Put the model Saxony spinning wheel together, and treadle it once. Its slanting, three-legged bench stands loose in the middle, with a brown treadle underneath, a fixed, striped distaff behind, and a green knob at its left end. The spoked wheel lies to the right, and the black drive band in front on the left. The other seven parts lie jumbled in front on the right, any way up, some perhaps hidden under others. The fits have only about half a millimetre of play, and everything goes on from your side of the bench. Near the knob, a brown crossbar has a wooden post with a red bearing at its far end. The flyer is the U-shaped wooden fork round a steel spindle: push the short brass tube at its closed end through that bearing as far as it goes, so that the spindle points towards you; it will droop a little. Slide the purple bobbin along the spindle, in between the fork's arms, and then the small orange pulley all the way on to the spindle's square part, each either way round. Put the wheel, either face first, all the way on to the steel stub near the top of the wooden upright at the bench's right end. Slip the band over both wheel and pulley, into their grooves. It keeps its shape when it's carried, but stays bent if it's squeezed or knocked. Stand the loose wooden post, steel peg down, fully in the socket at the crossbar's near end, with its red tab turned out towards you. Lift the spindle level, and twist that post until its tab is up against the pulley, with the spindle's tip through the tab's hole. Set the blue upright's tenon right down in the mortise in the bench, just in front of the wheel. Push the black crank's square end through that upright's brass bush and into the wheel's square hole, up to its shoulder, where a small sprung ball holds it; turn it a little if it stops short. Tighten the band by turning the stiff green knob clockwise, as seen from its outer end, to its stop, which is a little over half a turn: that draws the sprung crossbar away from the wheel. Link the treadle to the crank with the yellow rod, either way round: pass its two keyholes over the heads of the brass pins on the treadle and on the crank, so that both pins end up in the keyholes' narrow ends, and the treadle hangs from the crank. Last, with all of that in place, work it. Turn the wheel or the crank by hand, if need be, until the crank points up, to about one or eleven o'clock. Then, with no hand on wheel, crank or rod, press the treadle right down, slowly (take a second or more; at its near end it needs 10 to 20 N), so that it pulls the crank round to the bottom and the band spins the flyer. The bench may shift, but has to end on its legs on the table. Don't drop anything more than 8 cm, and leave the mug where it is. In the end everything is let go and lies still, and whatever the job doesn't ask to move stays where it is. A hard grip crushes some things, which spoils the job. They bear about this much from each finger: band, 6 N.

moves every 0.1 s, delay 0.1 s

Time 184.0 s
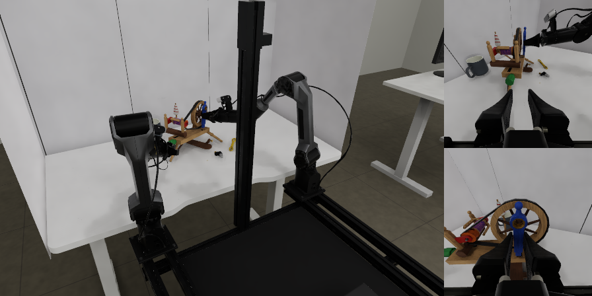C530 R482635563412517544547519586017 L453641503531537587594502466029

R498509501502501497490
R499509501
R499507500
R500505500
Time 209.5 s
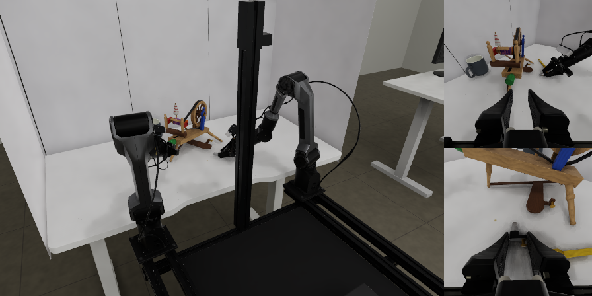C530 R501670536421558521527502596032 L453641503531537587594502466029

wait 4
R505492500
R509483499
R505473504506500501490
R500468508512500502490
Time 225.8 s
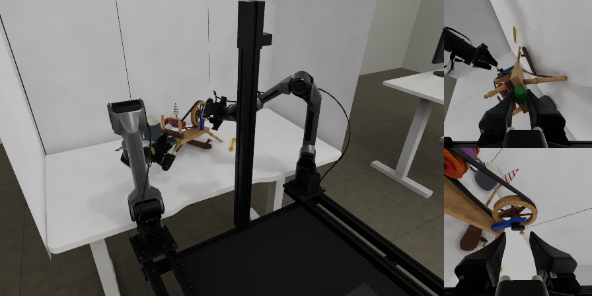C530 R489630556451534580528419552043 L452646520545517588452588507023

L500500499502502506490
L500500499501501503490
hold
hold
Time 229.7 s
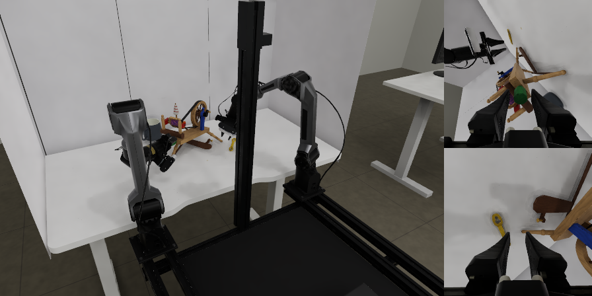C530 R508659554479593530409470529027 L452646520546518587443581513041

R525508512505493469500
R516504507503497482500
R508503503501499492500
R503502502500500497500
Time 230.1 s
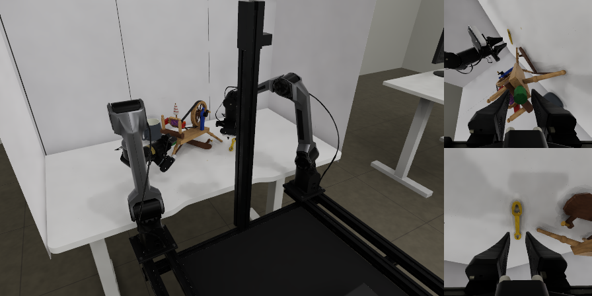C530 R514661557504594534402497520027 L452646520546518587443581513041

R502503502
R502503502
R502502501
R502501501
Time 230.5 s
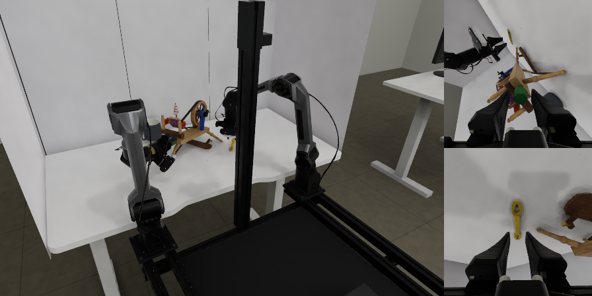C530 R514662557505594534402498520027 L452646520546518587443581513041

hold
hold
hold
R500507502
R500512504
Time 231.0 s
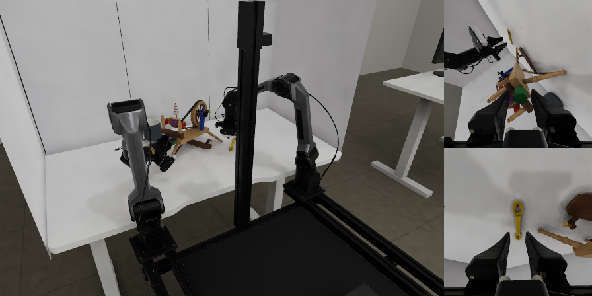C530 R515662557506594533402499520027 L452646520546518587443581513041

R499515505
R500512504
R501512503
R502512502
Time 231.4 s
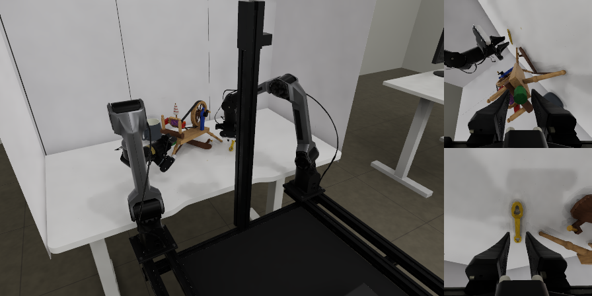C530 R515665558507594533402500519027 L452646520546518587443581513041

R502512501
R502513501
R501512501
R502511501
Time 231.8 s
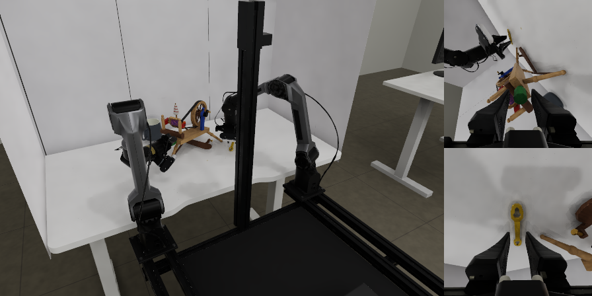C530 R515668559507594534402500519027 L452646520546518587443581513041

R502508501
R502505500
R502504500
R502504500
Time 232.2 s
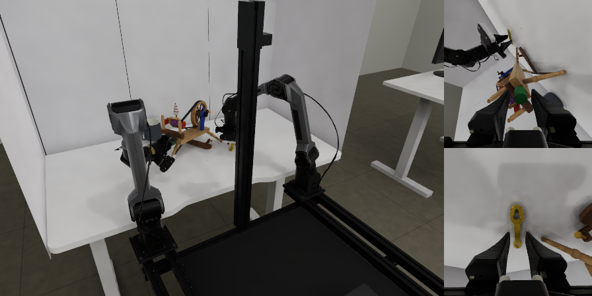C530 R515669559507594534402500519027 L452646520546518587443581513041

R502504500
R501503499
R501502499
hold
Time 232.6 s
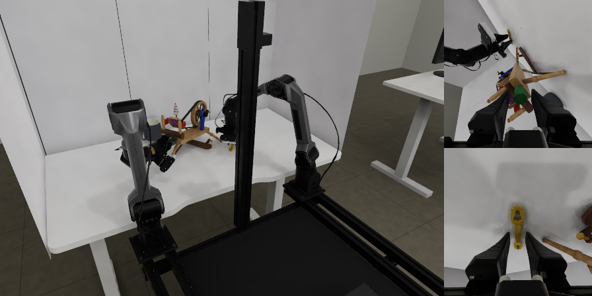C530 R515670559506594533402500519027 L452646520546518587443581513041

hold
hold
hold
R500499500500501499472
R500499500500501499472
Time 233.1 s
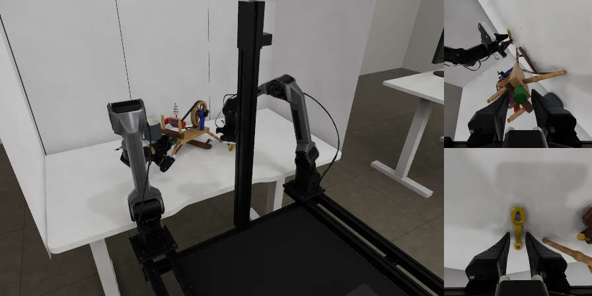C530 R515670559506594533402500519021 L452646520546518587443581513041

R500499500500501500486
R499499501500500500492
R499499501500500500492
R499499500500500500492
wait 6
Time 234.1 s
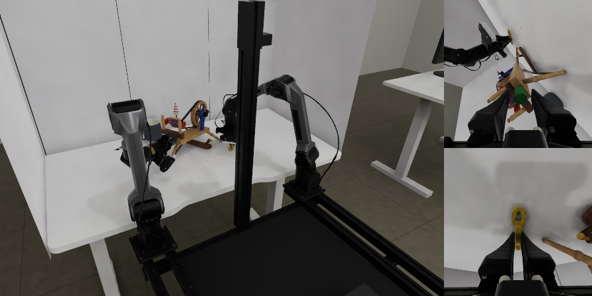C530 R515670559506594533402500520009 L452646520546518587443581513041

R499491498
R499482496
R497479496501505505491
R493477495502509510491
R490479496503515517491
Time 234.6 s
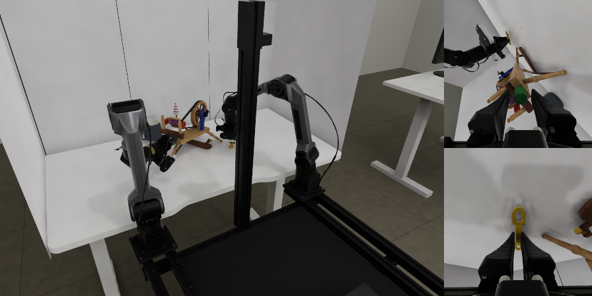C530 R515667559507594534403499523009 L452646520546518587443581513041

R490482496504520521491
R488487496503525526491
R487491497502527530491
R485492498501528533491 L496497491499500498500
